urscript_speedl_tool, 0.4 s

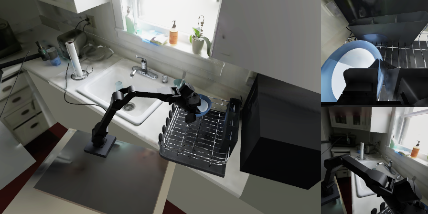R 222 835 775, 76 64 6, -9 20 -98, 1. Camera 1000, 0 71 70, 100 0 0

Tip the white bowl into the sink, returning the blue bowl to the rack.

speedl(in_tool([0.009, -0.003, -0.007, 0.00, 0.02, 0.00]), a=5)
rq_move(255)
